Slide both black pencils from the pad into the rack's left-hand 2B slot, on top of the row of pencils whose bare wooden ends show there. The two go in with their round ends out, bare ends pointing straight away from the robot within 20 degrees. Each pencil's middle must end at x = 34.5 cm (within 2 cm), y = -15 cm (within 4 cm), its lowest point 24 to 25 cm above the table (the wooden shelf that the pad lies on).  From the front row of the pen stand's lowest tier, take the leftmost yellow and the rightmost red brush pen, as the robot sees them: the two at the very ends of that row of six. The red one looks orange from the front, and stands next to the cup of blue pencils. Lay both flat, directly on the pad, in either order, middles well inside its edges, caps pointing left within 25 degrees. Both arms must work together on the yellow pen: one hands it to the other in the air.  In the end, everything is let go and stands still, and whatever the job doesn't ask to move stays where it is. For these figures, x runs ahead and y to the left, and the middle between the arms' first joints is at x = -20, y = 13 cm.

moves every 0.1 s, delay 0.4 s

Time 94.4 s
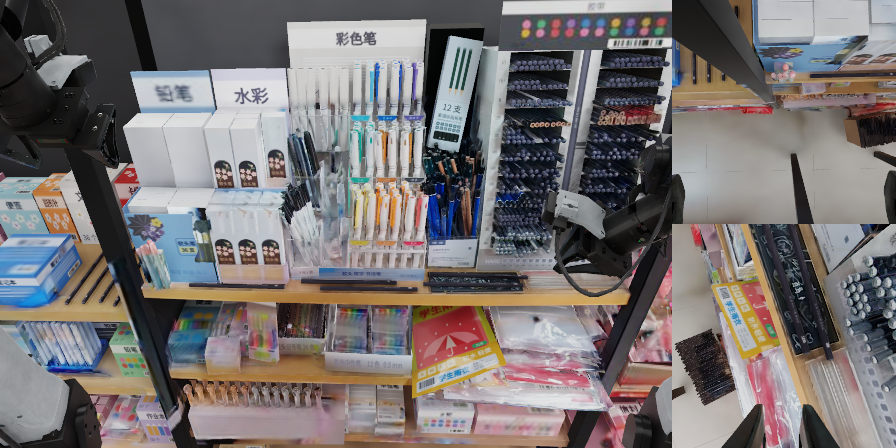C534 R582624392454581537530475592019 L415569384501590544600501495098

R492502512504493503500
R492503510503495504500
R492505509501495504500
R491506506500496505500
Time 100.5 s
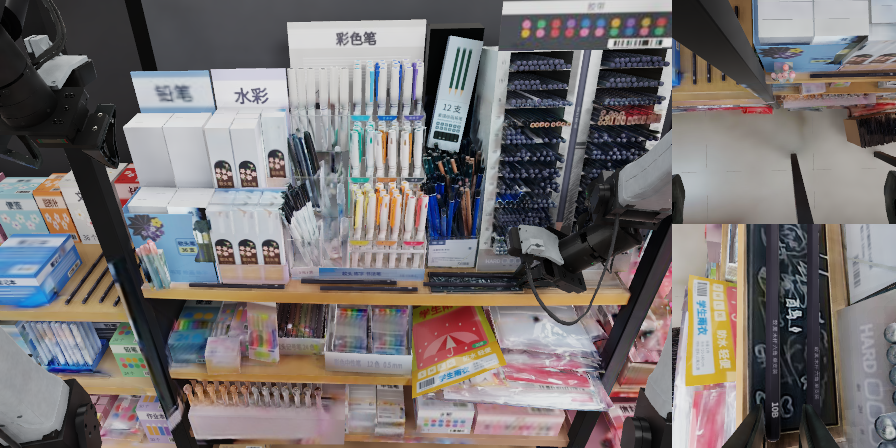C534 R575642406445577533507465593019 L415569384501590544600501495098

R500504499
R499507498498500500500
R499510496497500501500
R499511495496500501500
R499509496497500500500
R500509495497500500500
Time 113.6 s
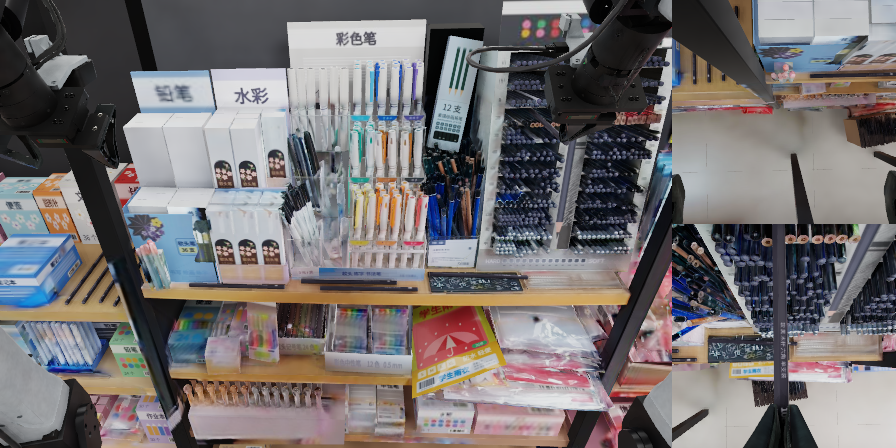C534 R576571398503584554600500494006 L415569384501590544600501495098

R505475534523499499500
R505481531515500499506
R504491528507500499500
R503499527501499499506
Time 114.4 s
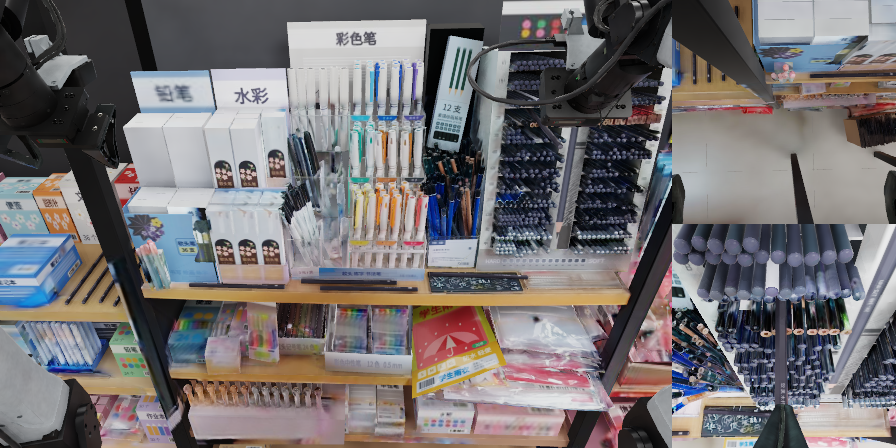C534 R577570412504568573600501494000 L415569384501590544600501495098

hold
hold
R501499496502500500520
R500498493504500500520
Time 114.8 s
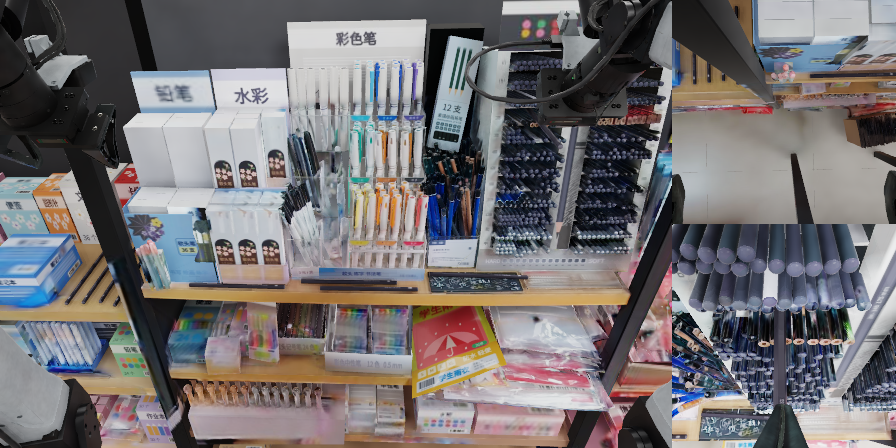C534 R578571412504569572600500494000 L415569384501590544600501495098

R500499486508500499513
R499496483511500499500
R498492487512499499500
R498490493513499499500
R498493496512499499500
R498498496510499499500
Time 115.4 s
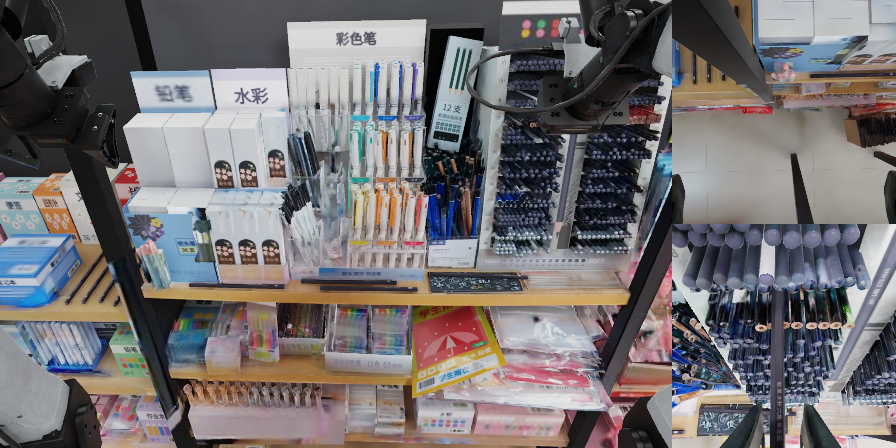C534 R578574407505568573600500494020 L415569384501590544600501495098

R498496498509499499500
R499495499509500499500
R499497500509500499500
R499499499508500499500
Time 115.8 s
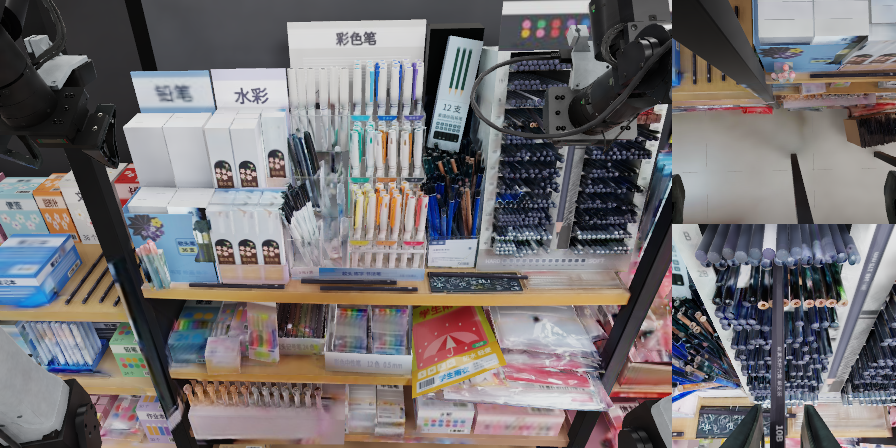C534 R577573404504562578600500494020 L415569384501590544600501495098

R499498500507499500500
R499496502506499500500
R499495502505499500500
R499495502504499500500
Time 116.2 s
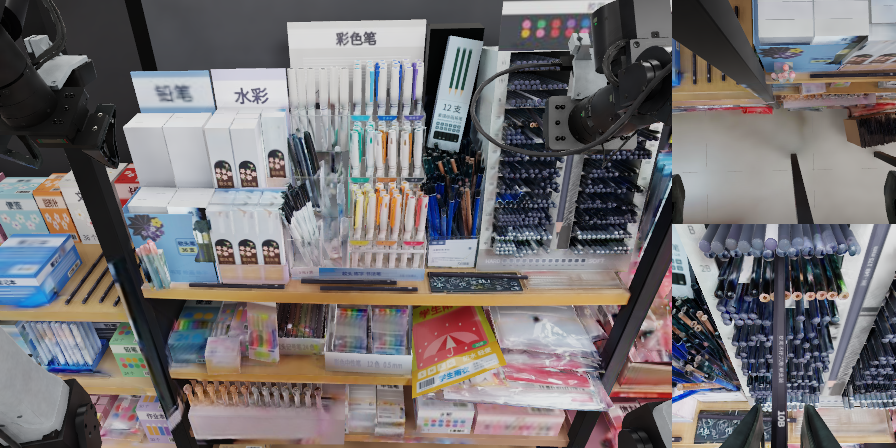C534 R577575403505558581600500494020 L415569384501590544600501495098

R499496501503499499500
R499496501503499499500
R499496501503499500500
R499496501503499500500
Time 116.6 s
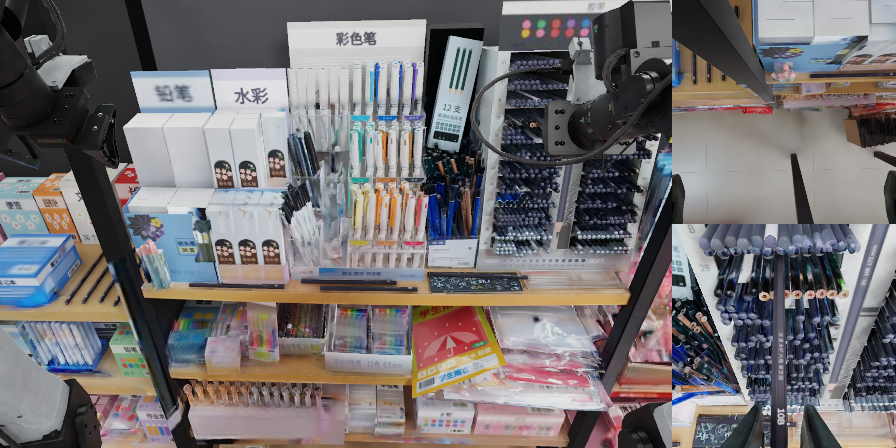C534 R577575403505556583600500494020 L415569384501590544600501495098

R499496501503499500500
R499496500503499500500
R499496501503499499500
R499497500503499500500
R499498500
hold
R499498500
R499498500
R499498500
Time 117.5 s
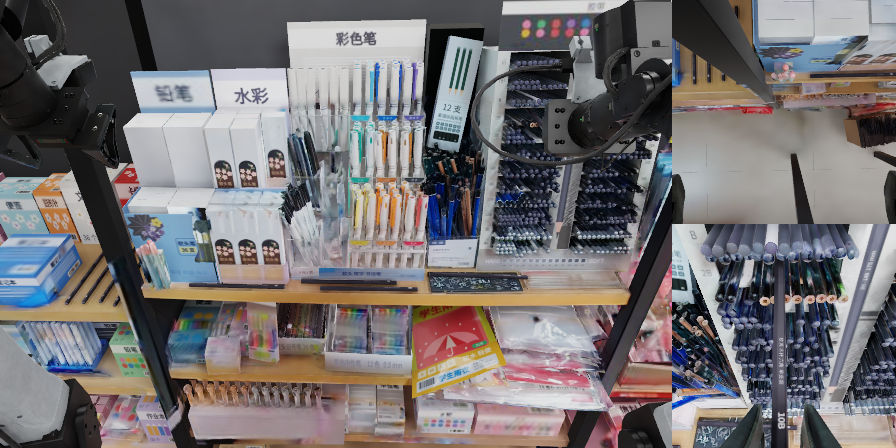C534 R577574403505555583600500494020 L415569384501590544600501495098

R499498499
hold
hold
hold
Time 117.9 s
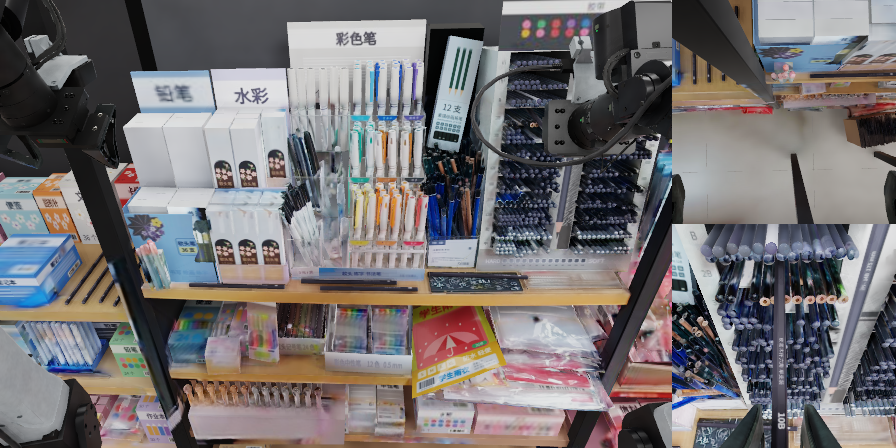C534 R577574403505555584600500494020 L415569384501590544600501495098

hold
hold
hold
hold
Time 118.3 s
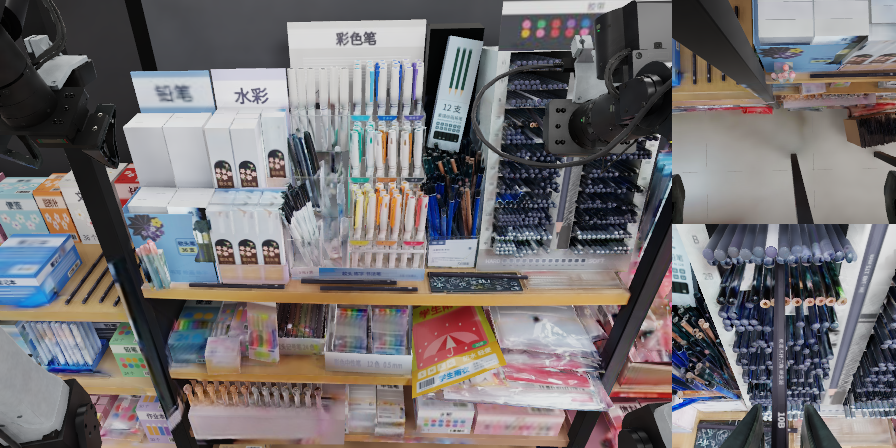C534 R577574403505554584600501494020 L415569384501590544600501495098

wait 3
R500501499
R500501498
R500502496
R499502495
R499502495
R499502495
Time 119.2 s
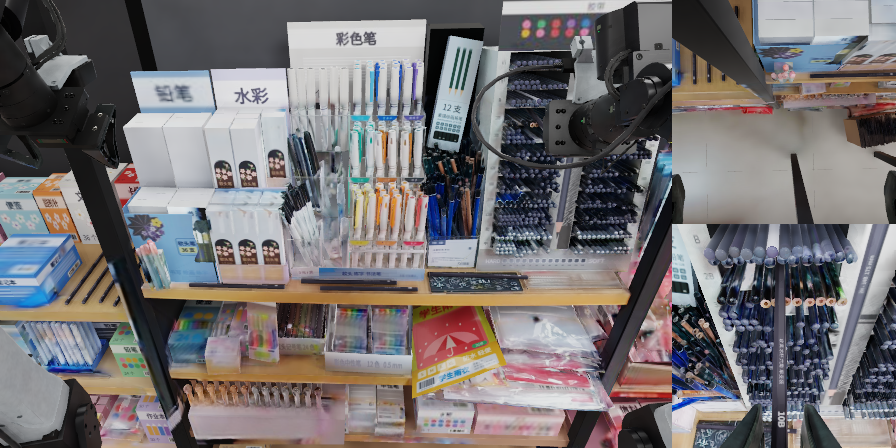C534 R577574403505554584600500494020 L415569384501590544600501495098

R499502497500500500495
R499501499500500500495
R499500500500500500494
hold
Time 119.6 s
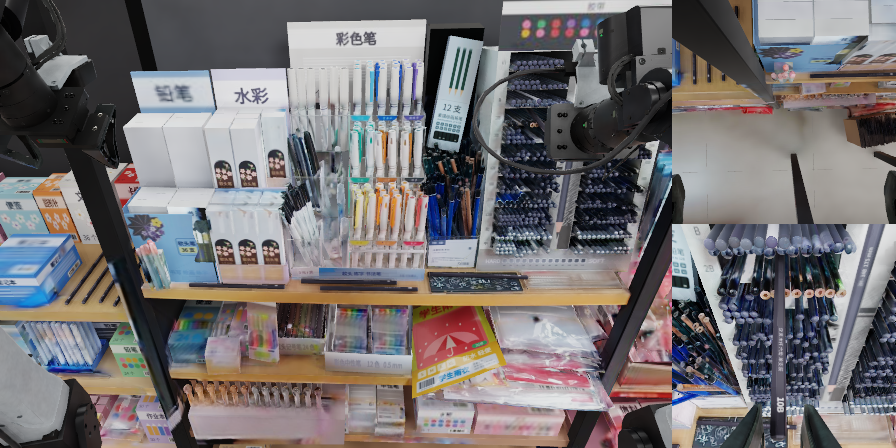C534 R577574401505554584600500495020 L415569384501590544600501495098

hold
hold
hold
hold
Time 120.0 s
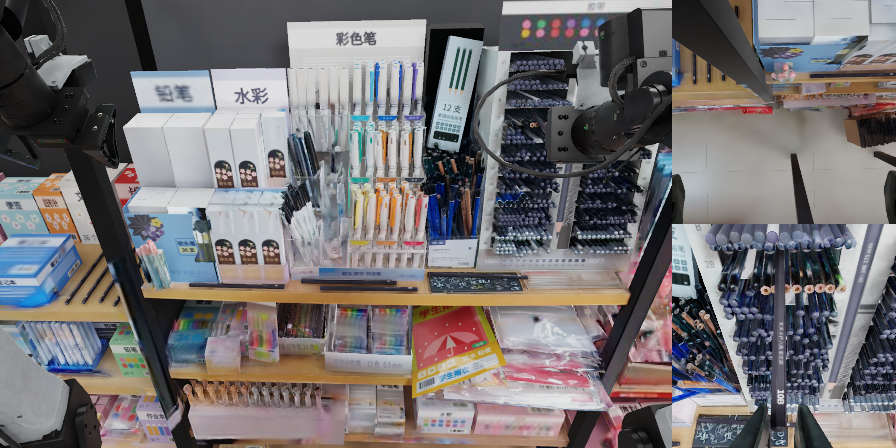C534 R577575401504554584600500495013 L415569384501590544600501495098

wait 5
R500501500500501500495
R500500500500501500495
R500500500500501500495
R502501500500501500495
R501500500500501500495
R501500500500501500495
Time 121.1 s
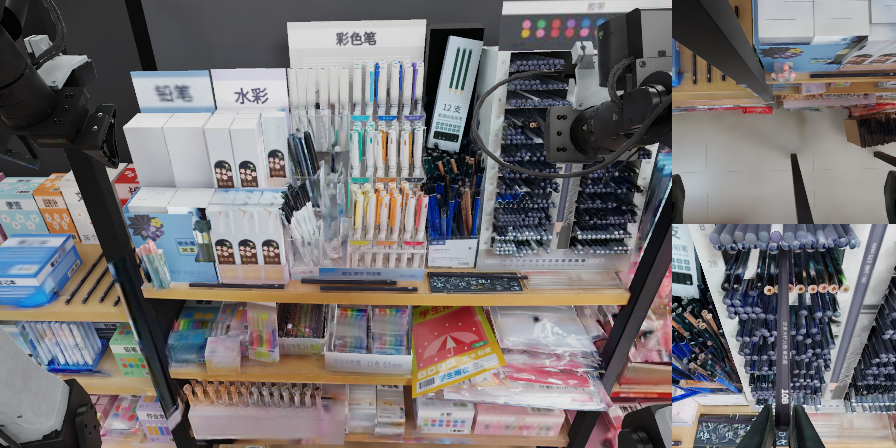C534 R576575401504554584600500495007 L415569384501590544600501495098

R501501500500501500505
R501500500
R501500500
R502501500
R502501500
R501501500
R501501500
R501499502499501500500
R501498503498501500500
R502495507496501500500
R502492510494501500500
R502490511492501500500
R503490511492501501500
R503491512492501501500
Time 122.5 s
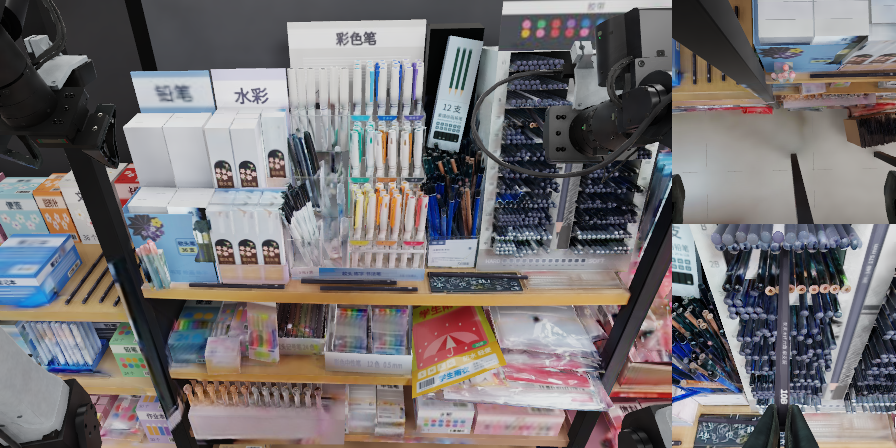C534 R576574401504554584600500495006 L415569384501590544600501495098

R503493513492501501500
R504495515493501501500
R504497516494501501500
R505500517495501501500
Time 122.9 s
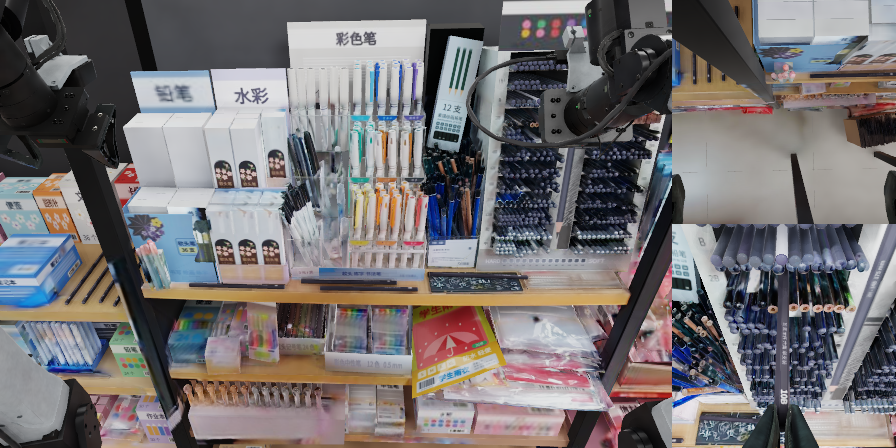C534 R576572406504561579600499495006 L415569384501590544600501495098

R504501518496501501500
R505502518496501501500
R504503518496500500500
R505503517497500500500
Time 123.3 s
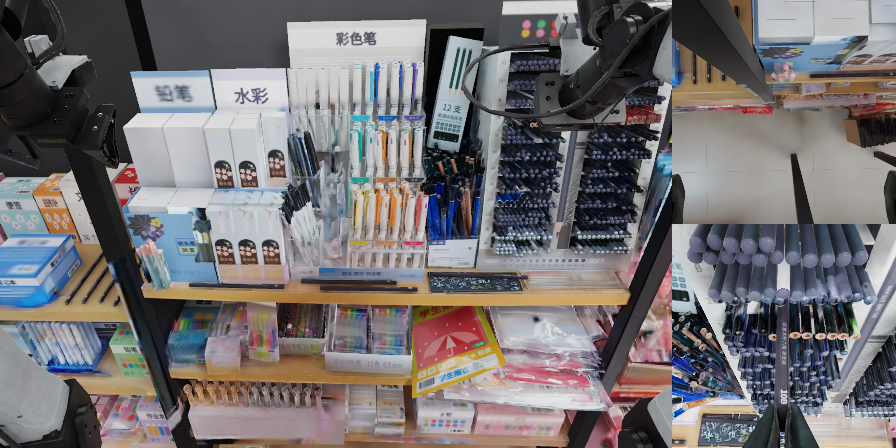C534 R576570411504565576600499495006 L415569384501590544600501495098

R504504516
R504503511
R504502510
R504501510
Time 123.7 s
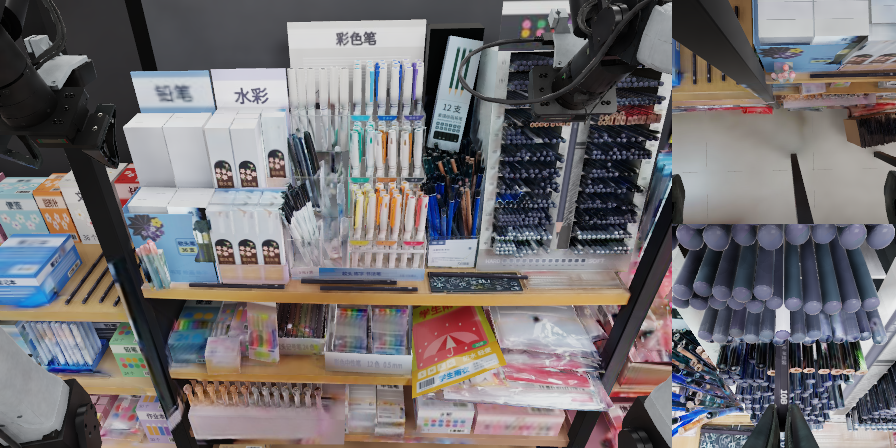C534 R576571418504566575600500495006 L415569384501590544600501495098

R505501511
R505502510
R504502510
R504501510498501500500
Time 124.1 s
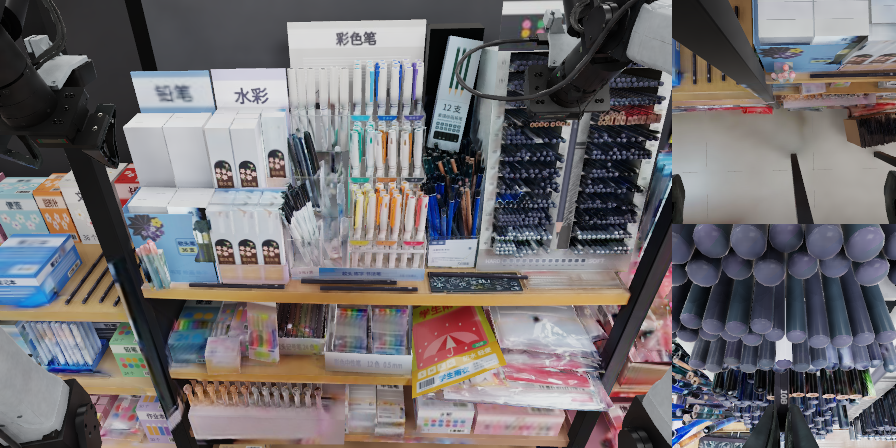C534 R576571421504567574600500495006 L415569384501590544600501495098

R504500508
R504501505
R504502502
R504502502
